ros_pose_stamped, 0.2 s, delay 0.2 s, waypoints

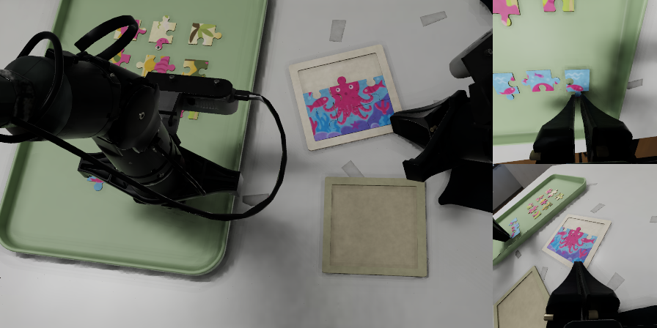R 321 -55 15, 35 75 -56, 70 -61 -37, 0. L 230 185 19, -2 -1 -100, -12 -99 2, 7. Camera 1 0 709, 36 15 -92, 6 -99 -14
right_pose: {position: {x: 0.3208, y: -0.0552, z: 0.0146}, orientation: {x: -0.835, y: -0.290, z: -0.327, w: 0.334}}
right_gripper: {position: 0.0000}
left_pose: {position: {x: 0.2298, y: 0.1853, z: 0.0192}, orientation: {x: 0.998, y: -0.062, z: -0.009, w: 0.007}}
left_gripper: {position: 0.0075}

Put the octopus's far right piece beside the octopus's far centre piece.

right_pose: {position: {x: 0.3184, y: -0.0572, z: 0.0107}, orientation: {x: -0.842, y: -0.286, z: -0.321, w: 0.326}}
right_gripper: {position: 0.0008}
left_pose: {position: {x: 0.2292, y: 0.1853, z: 0.0186}, orientation: {x: 0.998, y: -0.061, z: -0.009, w: 0.007}}
left_gripper: {position: 0.0159}
